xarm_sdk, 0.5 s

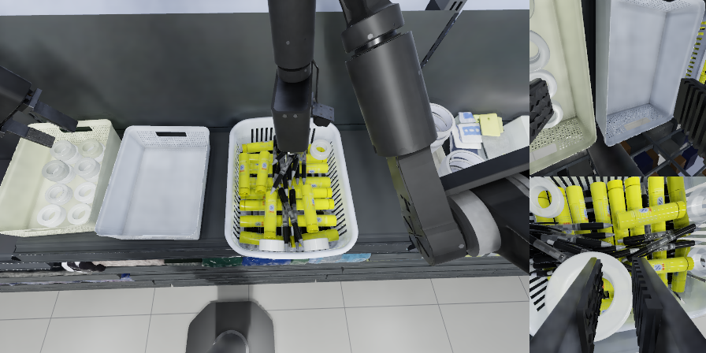R 500 -245 195, -11 -14 -98, -98 15 8, 17. L 538 186 183, 1 -52 -85, 5 -85 52, 72. Camera 256 -177 554, 45 -3 -89, -3 -100 2
right.set_servo_cartesian([500.2, -244.8, 194.6, 175.1, -9.1, -98.1])
right.set_gripper_position(176)
left.set_servo_cartesian([538.0, 185.5, 183.4, 148.6, 1.1, 2.5])
left.set_gripper_position(768)

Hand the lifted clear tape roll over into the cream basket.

right.set_servo_cartesian([494.5, -125.4, 201.9, 168.6, 29.5, -99.2])
right.set_gripper_position(4)
left.set_servo_cartesian([523.0, 116.4, 200.7, 111.5, 0.8, 0.7])
left.set_gripper_position(758)
